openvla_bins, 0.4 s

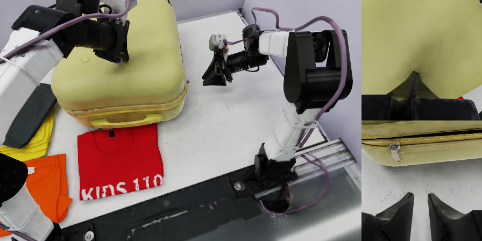R 83 -140 793, -92 19 34, 0 -87 49, 19. L -147 -174 636, 37 -18 91, 88 38 -28, 0. Camera 719, -1 -49 -87

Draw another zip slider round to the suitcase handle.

127 141 120 125 131 128 51 128 128 128 128 128 128 0
